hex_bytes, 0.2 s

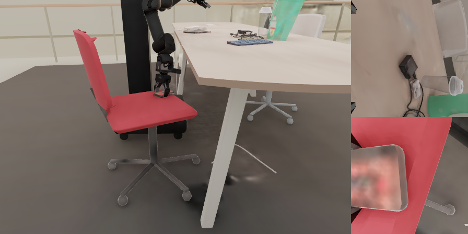R -91 471 1373, -15 98 -14, 69 0 -72, 72. L 302 -3 2335, 76 58 -29, -37 1 -93, 107. Camera 202, 0 41 91, 100 1 0

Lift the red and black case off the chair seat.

800800800800800800B59800800800800800800000
